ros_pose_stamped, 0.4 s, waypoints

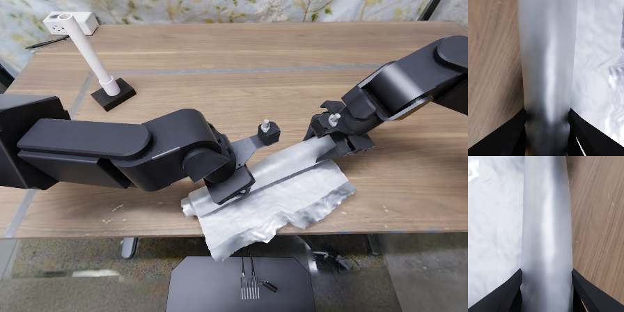R 445 -131 51, -9 48 -87, 90 42 14, 42. L 375 16 42, 7 -38 -92, -90 -42 11, 35. Base. Camera 219 25 412, 51 1 -86, 1 -100 0
right_pose: {position: {x: 0.4446, y: -0.1307, z: 0.0515}, orientation: {x: -0.506, y: -0.825, z: -0.186, w: 0.168}}
right_gripper: {position: 0.0420}
left_pose: {position: {x: 0.3753, y: 0.0165, z: 0.0424}, orientation: {x: 0.833, y: -0.517, z: 0.131, w: 0.145}}
left_gripper: {position: 0.0350}
base: {forward: 0.0000, left: 0.0000, turn_left: 0.000}

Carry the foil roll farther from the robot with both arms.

right_pose: {position: {x: 0.4912, y: -0.1348, z: 0.1010}, orientation: {x: -0.497, y: -0.832, z: -0.188, w: 0.159}}
right_gripper: {position: 0.0380}
left_pose: {position: {x: 0.4192, y: 0.0115, z: 0.0924}, orientation: {x: 0.829, y: -0.520, z: 0.139, w: 0.154}}
left_gripper: {position: 0.0313}
